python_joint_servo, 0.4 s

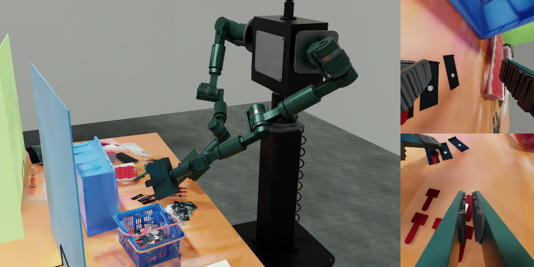R joints -65 109 37 -42 -41 64 93, 438 -32 30, 75 -5 -66, -8 -100 -1, 8. L joints 38 113 -121 -4 53 -2 -78, 595 2 50, 67 -54 -51, 15 -57 81, 80. Camera 932 1682 911, -31 -89 -34, -94 34 0
right.servo_j([-1.127, 1.903, 0.642, -0.734, -0.721, 1.114, 1.625])
right.gripper.move(0.008)
left.servo_j([0.662, 1.969, -2.114, -0.077, 0.928, -0.031, -1.362])
left.gripper.move(0.080)

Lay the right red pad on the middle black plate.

right.servo_j([-1.136, 1.878, 0.623, -0.823, -0.694, 1.166, 1.581])
right.gripper.move(0.006)
left.servo_j([0.713, 1.956, -1.703, -0.116, 0.922, -0.027, -1.731])
